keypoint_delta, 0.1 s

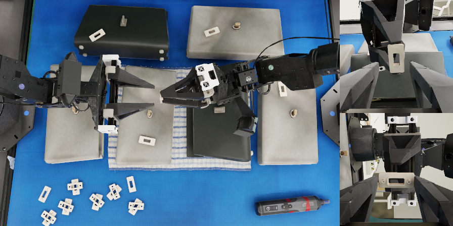R -9 578 156, -96 2 -27, -2 -100 0, 38. L -47 574 160, 100 3 -2, -2 2 -100, 32. Camera 778, -1 98 21, 100 1 0

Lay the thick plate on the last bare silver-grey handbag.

R500500500500489500501511500 L514498500501497504501498495
